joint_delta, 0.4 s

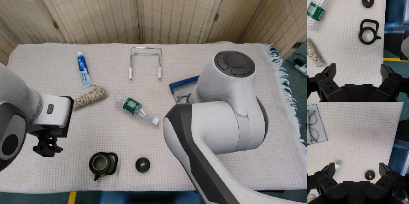R joints 9 -22 6 -147 7 124 46, 384 -128 252, -3 5 -100, -98 -17 2, 85. L joints 0 -42 1 -154 0 112 45, 322 256 301, -2 -2 -100, -100 -3 2, 85. Camera 190 -19 858, 41 3 -91, 6 -100 0

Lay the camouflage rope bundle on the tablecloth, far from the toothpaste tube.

R522579517547524531497500
